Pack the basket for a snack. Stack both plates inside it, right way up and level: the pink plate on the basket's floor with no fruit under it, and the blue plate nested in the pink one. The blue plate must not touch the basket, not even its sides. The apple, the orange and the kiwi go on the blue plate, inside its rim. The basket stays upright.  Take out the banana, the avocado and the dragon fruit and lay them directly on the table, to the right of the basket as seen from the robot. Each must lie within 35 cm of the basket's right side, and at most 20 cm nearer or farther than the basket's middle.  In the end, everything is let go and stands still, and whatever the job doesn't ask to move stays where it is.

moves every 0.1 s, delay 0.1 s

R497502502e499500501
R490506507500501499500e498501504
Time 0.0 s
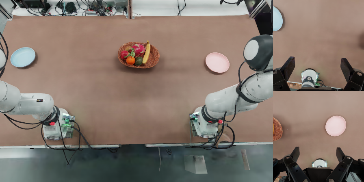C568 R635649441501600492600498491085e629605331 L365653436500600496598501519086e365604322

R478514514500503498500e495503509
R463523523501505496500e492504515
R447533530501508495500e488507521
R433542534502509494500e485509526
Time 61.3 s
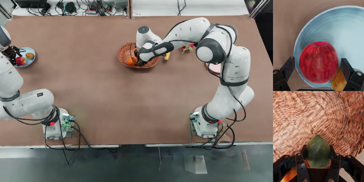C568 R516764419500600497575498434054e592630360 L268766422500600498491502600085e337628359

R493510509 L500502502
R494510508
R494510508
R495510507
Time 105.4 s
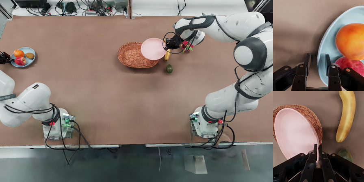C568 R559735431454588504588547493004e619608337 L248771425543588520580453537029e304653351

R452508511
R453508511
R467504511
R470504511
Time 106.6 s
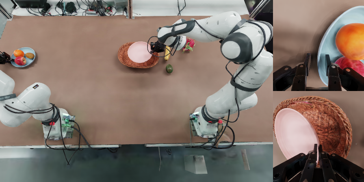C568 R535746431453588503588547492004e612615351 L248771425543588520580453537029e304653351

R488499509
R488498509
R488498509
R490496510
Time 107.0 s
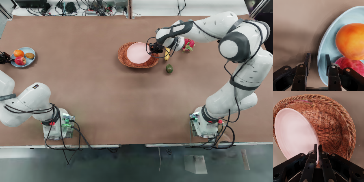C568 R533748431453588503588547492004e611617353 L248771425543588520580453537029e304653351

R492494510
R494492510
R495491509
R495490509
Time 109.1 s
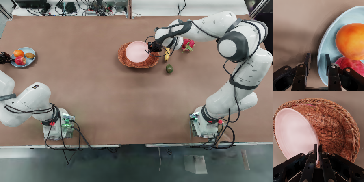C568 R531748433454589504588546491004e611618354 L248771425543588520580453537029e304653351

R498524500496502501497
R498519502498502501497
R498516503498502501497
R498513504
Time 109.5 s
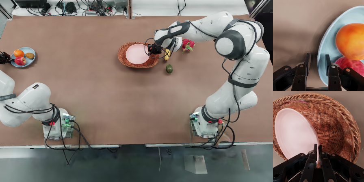C568 R531754432454589501588546489004e610621358 L248771425543588520580453537029e304653351

R498508503
R499507503
R499507502
R499507502
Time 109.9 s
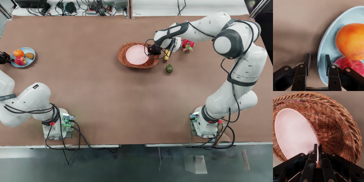C568 R531758433454589500588546487004e610623361 L248771425543588520580453537029e304653351

R499508502
R499509502
R499508502
R499506502
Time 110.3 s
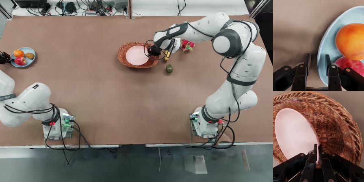C568 R531760432454589500588546486004e610624362 L248771425543588520580453537029e304653351

R500503502
R500501503
R500500502
R500500502
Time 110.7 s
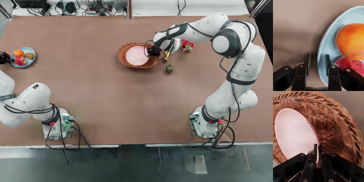C568 R531761433454589500588546486004e610625363 L248771425543588520580453537029e304653351

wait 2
R500500502502499501514 L500500500500500500472
R500500501501499501513 L500500500500500500472
R500500500501499501513 L500500500500500500474
L500500500500500500489
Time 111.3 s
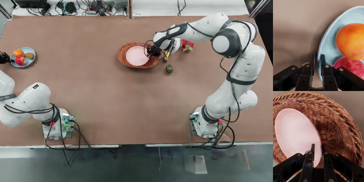C568 R531761433453588500588546486016e610625363 L248770424543588520580453537008e304653351

hold
hold
hold
hold
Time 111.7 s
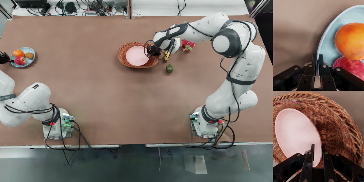C568 R531761433453588501588546487016e610625363 L248770424543588520580453537004e304653351

hold
hold
hold
R503496500 L500493500
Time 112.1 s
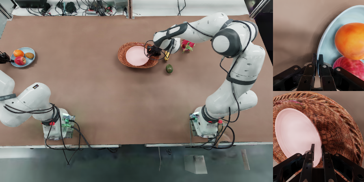C568 R531761433453588501587547488016e610625363 L248770424543588520580453537004e304653351

R505492500 L500486500
R508486499 L504473500
R511481499 L509462500
R517469497 L524463500499501500497
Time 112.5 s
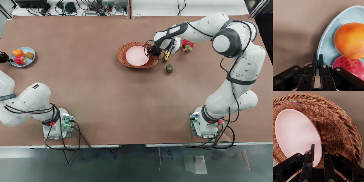C568 R531760434452588501587547487016e610625363 L247768425542588520580453537004e305651351

R523459494 L538468499499502500497
R531454490 L551477500
R538453486 L556485500499503500497
R544456482 L557490500
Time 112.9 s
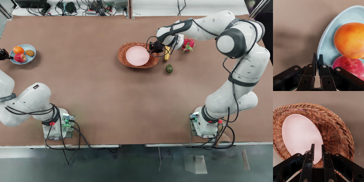C568 R535752437451587502586549487016e613621359 L256760426543588519581453535004e310642350

R546459479 L556491500500502501497
R547462478 L554491500500502501497
R546464478 L553490500500502501497
R546464479 L552489501500502502497
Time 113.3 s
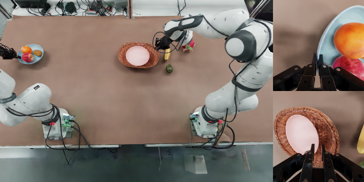C568 R546741436451587502586549488016e618614350 L271759426544588516582453532004e317634350

R546464479 L551488502501502502497
R546464480 L552488502
R546464480 L552488502501502501497
R546464480 L551488501
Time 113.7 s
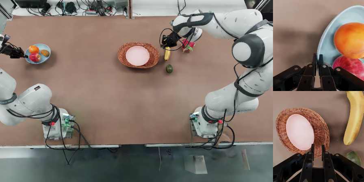C568 R557732435451587501587549488016e620609340 L286758427544589515584454529004e324627349

R546464480 L550488502500502502497
R534474481 L550488502
R523483482 L550488503501501502497
R513492483 L551488503501501502497
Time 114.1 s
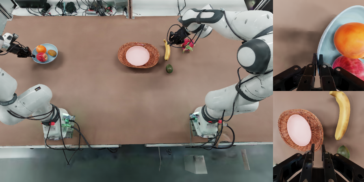C568 R566724434451587502586549488016e622606333 L299757428544589513585454527004e329623347

R509497484 L550488503501502502497
R508498485 L549488503
R508497486 L549487503501502501497
R508496487 L549487503
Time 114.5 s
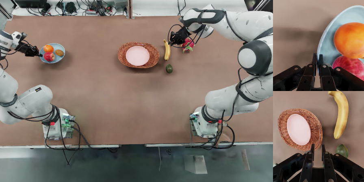C568 R568723433451587502587549488016e622606331 L316755429544589511586455523004e336618346

R507496487 L549488503501501502497
R507496488 L549488504501501502497
R506496491 L549488504501502502497
R505497493 L549487504
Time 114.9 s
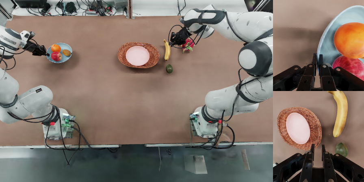C568 R568723431452587501587548488016e622605329 L331754429544589510587455520004e342615344

R504497494 L548487504501502502497
R504498495 L548487504
R503498495 L549487505501502502497
R503498495 L549487505
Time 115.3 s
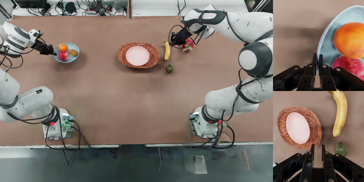C568 R569723431452588501587548488016e622605329 L346753430543590508588456517004e347613343

R503498495 L549487505501502502497
R503498495 L549487505
R503498495 L548487505502501501497
R503498495 L548487505502501501497
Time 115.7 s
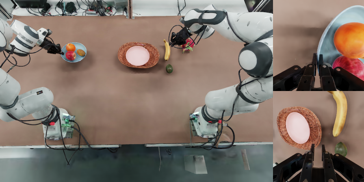C568 R569723431452588501587548488016e622605328 L360751431543590506589457515004e352612342

R502499496 L548488505502502501497
R501499498 L549487505
R501500499 L549487506502502502497
L549487506
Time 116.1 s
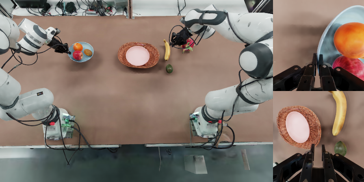C568 R569722430452588501587548488016e622605327 L375750431542590505590457511004e356611342

L550487506502502501497
L549487506501502501497
L549487506501502501497
L549487508
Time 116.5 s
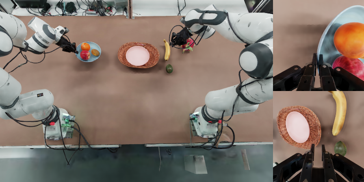C568 R569722430452588501587548488016e622605327 L390749432542591503590458508004e360611342

L549486509502502501497
L550486511502503501497
L550486512502503501497
L550488513502503502497
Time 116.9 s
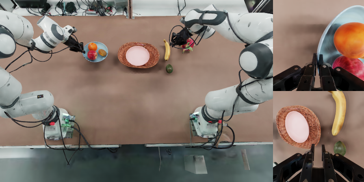C568 R570722430453588501587547488016e622605327 L404747431542591502591458506004e364611342

L550490513501503502497
L551492514501503502497
L552495515501503501497
L552498517501503501497
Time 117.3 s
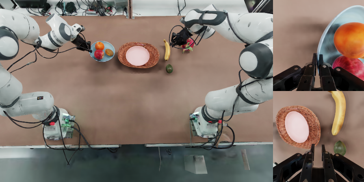C568 R570722429453588501587547488016e622605327 L418744431540592501592460503004e368611343

L553500517501503500497
L554500518501503500497
L555500518501504500497
L556500518501504500497
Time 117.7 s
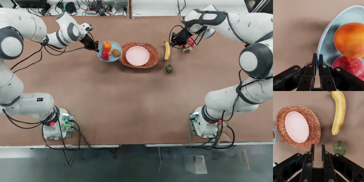C568 R570722429453588501587547488016e622605327 L432744432539592499592461500004e371613346

L556499517501503500497
L556500517501503500497
L556500517501503500497
L556500518501503500497
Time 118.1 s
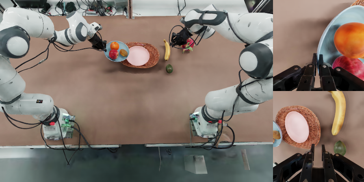C568 R570722429453588501587547488016e622605327 L447744433539592497592461496004e375616350

L556500518501503500497
L541500517
L537501517
L532501516501502501497
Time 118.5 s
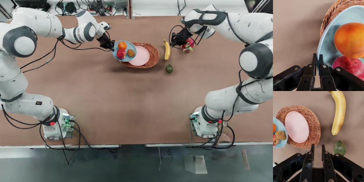C568 R570722429453588501587547488016e622605327 L461744434539592497592461494004e379620355

L531501515
L526500513
L524502512
L520504512
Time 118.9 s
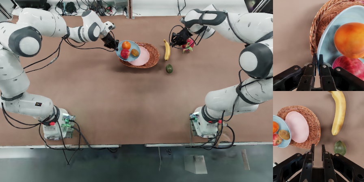C568 R570722429453588501587547488016e622605327 L468744435539592497592461492004e382622357

L518505512500501501497
L517505512
L517504512
L516504512
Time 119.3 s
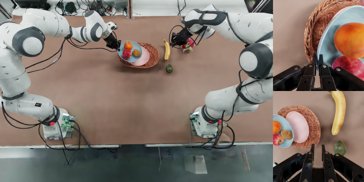C568 R570722429453588501587547488016e622605327 L472745436539592496592461491004e384624359

L516503511
L516503511501501502497
L513502511
L511501510
